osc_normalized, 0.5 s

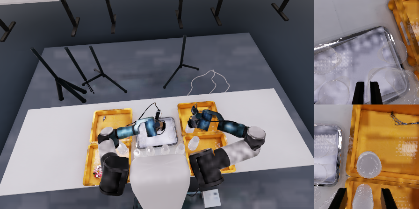R 337 -280 234, 34 4 -94, 9 -100 -1, 48. L 373 -26 181, 41 -24 -88, -31 -94 11, 7. Camera -145 6 1334, 52 -2 -85, -9 -100 -2

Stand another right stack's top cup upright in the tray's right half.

[-0.001, -0.012, -0.012, 0.000, 0.000, 0.000, -1.00, 0.001, 0.004, -0.012, 0.000, 0.000, 0.000, 0.78]
